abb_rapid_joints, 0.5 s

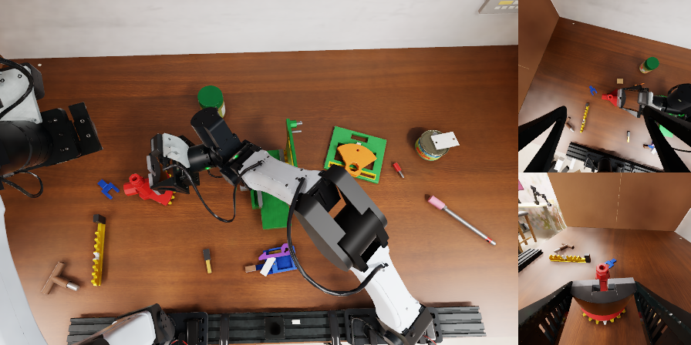R joints 45 136 95 13 -50 -22, 336 262 117, -13 95 -30, 99 13 -1, 78. L joints 14 82 108 -83 -1 -2, 301 334 351, 52 16 -84, 29 -96 0, 97. Camera 67 31 785, 36 0 -93, -2 -100 -1
T_ROB_R: MoveAbsJ [44.8,135.9,95.2,13.1,-49.9,-21.7], vmax, fine, tool0;
T_ROB_R: g_MoveTo 78.4;
T_ROB_L: MoveAbsJ [14.5,82.5,108.0,-82.8,-1.1,-1.5], vmax, fine, tool0;
T_ROB_L: g_MoveTo 97.2;

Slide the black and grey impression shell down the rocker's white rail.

T_ROB_R: MoveAbsJ [44.8,139.4,94.2,17.1,-50.5,-21.9], vmax, fine, tool0;
T_ROB_R: g_MoveTo 76.6;
